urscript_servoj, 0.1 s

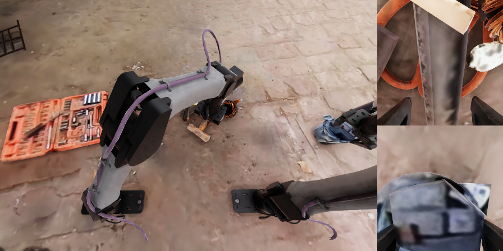R joints -56 110 80 -49 1 3, 224 -581 72, 10 -17 -98, -85 -52 0, 73. L joints -48 134 109 -65 0 -17, 305 -84 32, 0 0 -100, -52 -86 0, 54. Camera 60 -1 554, 38 0 -92, -1 -100 0
servoj([-0.9744, 1.9231, 1.3948, -0.8472, 0.0127, 0.0487]) # right
rq_move(48) # right
servoj([-0.8367, 2.3445, 1.9111, -1.1334, 0.0023, -0.2886]) # left
rq_move(102) # left

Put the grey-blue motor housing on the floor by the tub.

servoj([-0.9771, 1.9343, 1.3803, -0.7813, 0.0207, 0.0605]) # right
rq_move(166) # right
servoj([-0.8369, 2.3440, 1.8889, -1.1185, 0.0015, -0.2877]) # left
rq_move(99) # left
